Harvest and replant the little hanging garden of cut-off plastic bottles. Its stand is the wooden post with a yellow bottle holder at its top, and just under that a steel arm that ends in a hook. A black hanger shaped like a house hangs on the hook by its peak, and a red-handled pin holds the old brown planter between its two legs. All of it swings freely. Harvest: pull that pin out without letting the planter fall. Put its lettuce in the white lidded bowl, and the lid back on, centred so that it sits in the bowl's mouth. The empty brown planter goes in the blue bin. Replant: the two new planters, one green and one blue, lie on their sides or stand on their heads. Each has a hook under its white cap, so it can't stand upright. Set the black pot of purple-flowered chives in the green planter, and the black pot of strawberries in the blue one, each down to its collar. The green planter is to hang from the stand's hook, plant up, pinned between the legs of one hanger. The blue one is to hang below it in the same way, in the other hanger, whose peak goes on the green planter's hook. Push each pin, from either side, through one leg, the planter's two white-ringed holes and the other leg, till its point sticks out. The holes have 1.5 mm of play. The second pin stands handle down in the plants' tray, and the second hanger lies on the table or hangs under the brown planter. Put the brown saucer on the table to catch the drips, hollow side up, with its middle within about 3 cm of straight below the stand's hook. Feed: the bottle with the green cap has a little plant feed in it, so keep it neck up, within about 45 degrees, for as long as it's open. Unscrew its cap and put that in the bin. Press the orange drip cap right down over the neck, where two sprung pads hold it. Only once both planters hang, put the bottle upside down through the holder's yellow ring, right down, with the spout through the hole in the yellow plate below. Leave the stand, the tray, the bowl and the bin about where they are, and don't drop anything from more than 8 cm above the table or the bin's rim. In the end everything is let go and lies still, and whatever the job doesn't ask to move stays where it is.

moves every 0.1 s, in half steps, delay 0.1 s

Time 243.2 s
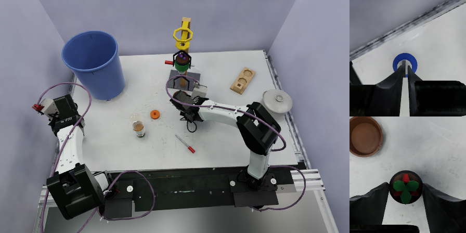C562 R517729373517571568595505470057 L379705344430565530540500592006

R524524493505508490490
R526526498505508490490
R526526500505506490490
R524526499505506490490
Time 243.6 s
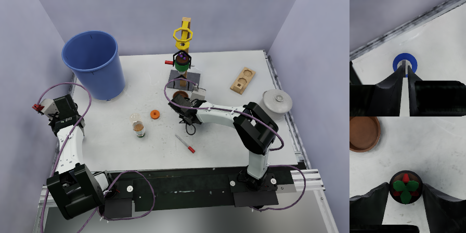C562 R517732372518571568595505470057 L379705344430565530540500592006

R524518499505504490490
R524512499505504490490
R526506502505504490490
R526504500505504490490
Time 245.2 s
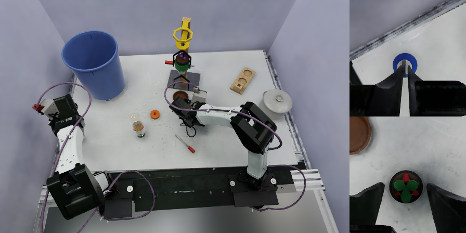C562 R520734372522569569595502468076 L379705344430565530540500592006

L519478511509504490495
L537456520515508481495
L545446525517510477495
R489462485502500504500 L558420533528512470495
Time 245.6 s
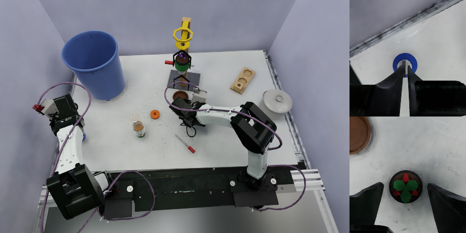C562 R520734372522569569595502468078 L381704345433567532541497591006

R476426473506500508500 L572408538532514466495
R470408460506500508500 L588406537534516458495
R464394460509500513500 L598406536535516456495
R471402474511502517500 L600416530533516454495
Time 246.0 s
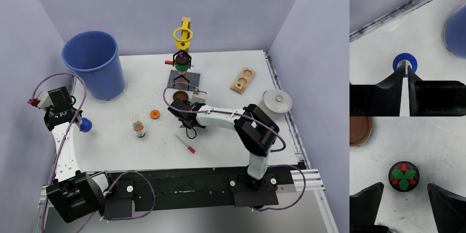C562 R518729368521569569595501469078 L389693351445570545544478587006

R487422483511504519500 L601424526531516454495
R494444494511504517500 L581438517524512463495
R490438495516502527494 L585436517526514461495
R486434491520498535494 L591430519530514462495
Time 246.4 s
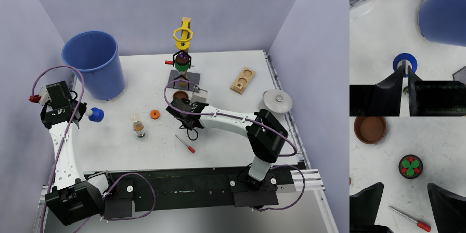C562 R515718364516567572595511469077 L401685355463573558543458580006

R483428489524496541492 L599422524534516458495
R470418494527494548500 L605416524538516458495
R466432500524494543500 L583426519532512466495
R464438500522494543495 L583430517532512464495
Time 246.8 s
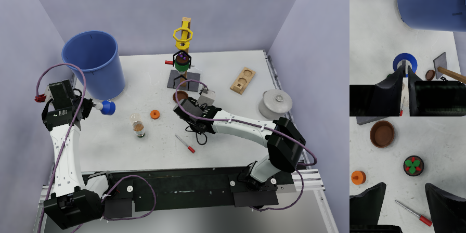C562 R516710362506562578592526472070 L412679358477570567539443573006

R464440498522494543495 L585428521532512464495
R466448498518494539500 L575432520530512468495
R462438496520492543500 L583430521534512468495
R460430498521492545500 L585432521536512464495
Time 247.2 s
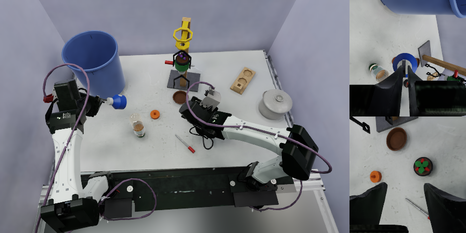C562 R515704362497555584588541476065 L423675360490566574533432565006

R462440496518492541500 L575438516534510470495
R460432494520490543492 L583446515532512466495
R458428496521490547492 L585448517532512464495
R462438494518490541494 L577452516530510468495
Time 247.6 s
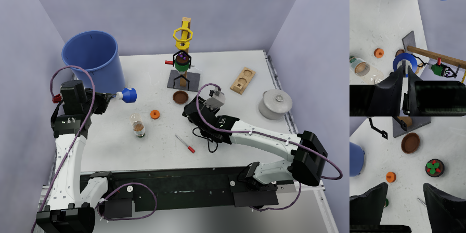C562 R512696361487545588580557482058 L435670362503556583524419554006

R460428494519488545495 L581448515532510466495
R458420494521488547500 L583442515536510464495
R460428492520488543500 L573446512534508468495
R460420492521488545500 L577444512534508466495
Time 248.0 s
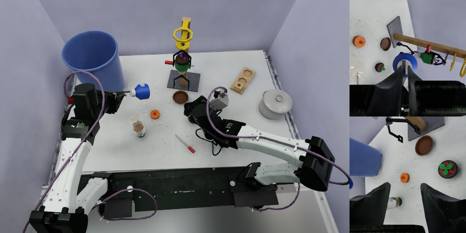C562 R510689360480535592571570489053 L449669363517547587515412545006

R458414492523486549500 L575440516536504464495
R462424492521488545500 L567442514536504466495
R463416490523486547500 L576442510536506464495
R463410488523486547500 L575438512538504462495
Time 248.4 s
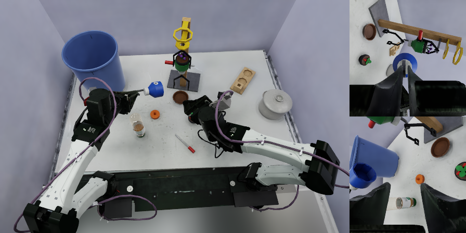C562 R508683360474524593561579496053 L459668364526538589507408537006

R465416488521486545500 L567436512538502464495
R467410486523486547500 L576440510538504462495
R467412486523486545500 L569442512536502462495
R469414486524486543500 L567444512534502462495
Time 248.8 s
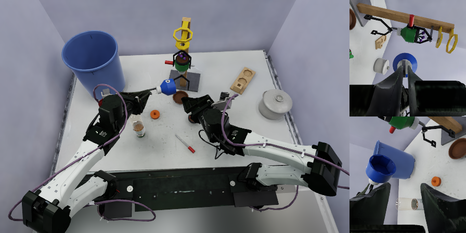C562 R506675359470512595548588504053 L471667365534524591495404527006

R473426486520486535500 L548442507530500470495
R477432487518486533500 L536440506528500472495
R477438487516488529500 L528440504528498474495
R477442485516486527500 L532450502525500475495
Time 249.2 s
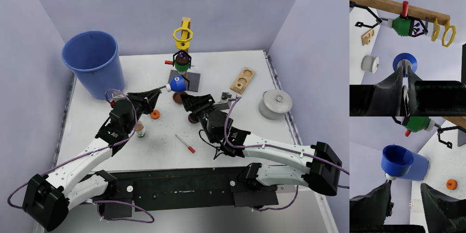C562 R504668359468501595536593511053 L480666366537513592486403519006

R479444485515486525500 L532460498521502479495
R481452487513488521500 L524460497519502481495
R481458487513488519500 L518456497519502481495
R481462487511488517500 L518458497517502483495
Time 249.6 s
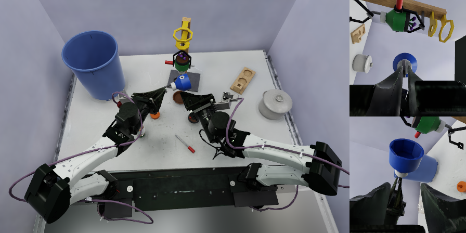C562 R503663358467494594528595516053 L485665367538504592479403513006

R481466487511488517500 L518464497515502483495
R479466487511488515500 L520468495515502485495
R479470489509488513500 L514470495513502487495
R479476489507488510500 L508470494511502489495
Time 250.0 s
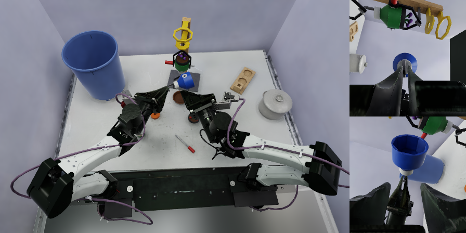C562 R503660358467490594524595518053 L488665367539501592476404511006

R480482491508488506500 L502468496511502491495
R480484491506490506500 L502470496509502490495
R480486491506490506500 L502474496508502492495
R480488491506490504500 L502476496506502492495
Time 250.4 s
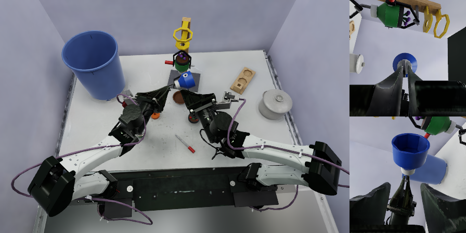C562 R503659358467489594522596519053 L488664367539498592474404509006

R484488491506490504500 L502480496506502494495
R488488491504492502500 L502484496504502496495
R494492494504494500500 L502490496
R496498498 L502494498
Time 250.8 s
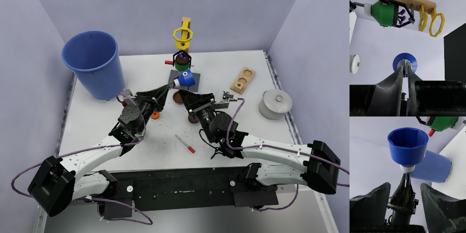C562 R501658357464487592519596521053 L488661367539495592472404507006

L502496498
hold
R502504500
R502504500
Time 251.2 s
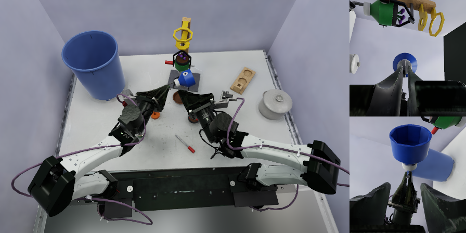C562 R500657356462485591518596523053 L488661367539495592472404507006

hold
hold
hold
hold
